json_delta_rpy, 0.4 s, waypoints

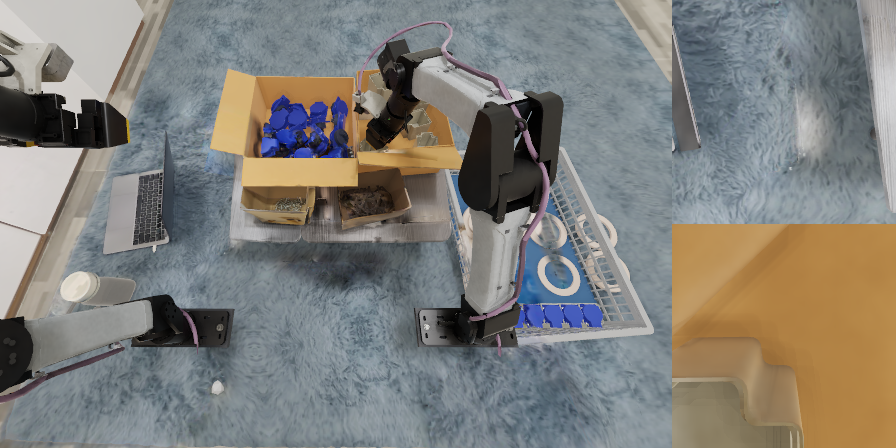R 462 -142 63, 18 20 -96, 75 -66 0, 24. L 278 352 300, 47 -2 -88, -2 -100 2, 94. Camera -7 -36 618, 38 1 -93, 0 -100 -1

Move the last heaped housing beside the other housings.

{"right": {"grip": 0.01}, "left": {"position": {"x": -0.1, "y": 0.0, "z": 0.0}}}
